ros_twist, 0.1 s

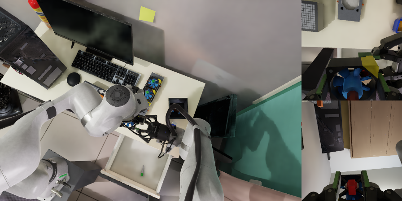R 404 13 232, -17 98 0, -98 -17 1, 33. L 402 38 278, -1 0 -100, 17 -99 0, 73. Camera 294 -122 1147, 26 13 -96, 47 -88 1

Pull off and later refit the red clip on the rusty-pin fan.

right_twist: {linear: {x: 0.000, y: 0.000, z: 0.000}, angular: {x: 0.00, y: 0.00, z: 0.00}}
right_gripper: {position: 0.034}
left_twist: {linear: {x: 0.000, y: 0.000, z: 0.000}, angular: {x: 0.00, y: 0.00, z: 0.00}}
left_gripper: {position: 0.032}
